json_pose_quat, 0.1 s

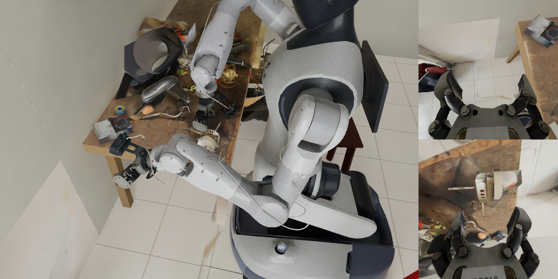R 336 -52 127, -1 3 -100, 30 95 3, 96. L 561 248 164, 81 -12 -57, -15 -99 -1, 126. Camera 180 873 1008, 10 -68 -72, -99 -15 0
{"right": {"position": [0.336, -0.052, 0.127], "rotation": [0.005, -0.152, -0.988, -0.014], "gripper": 0.096}, "left": {"position": [0.561, 0.248, 0.164], "rotation": [0.032, 0.884, -0.069, 0.461], "gripper": 0.126}}

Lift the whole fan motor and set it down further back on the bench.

{"right": {"position": [0.336, -0.048, 0.125], "rotation": [-0.003, -0.139, -0.990, -0.002]}}
